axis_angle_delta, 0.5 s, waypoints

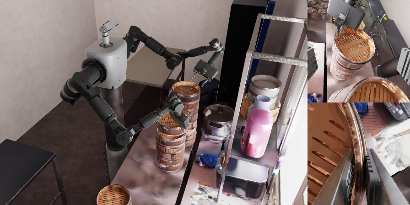R 579 -121 402, 19 28 -94, 83 -56 0, 10. L 606 117 626, -35 -77 -54, -92 18 35, 80. Camera 877 -1473 1540, -29 77 -56, 94 35 0

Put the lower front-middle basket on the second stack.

right position: -0.1 0.0 -1.2; rotation: -0.63 0.61 -0.48 0.5; gripper: 0.0
left position: 0.0 0.0 0.0
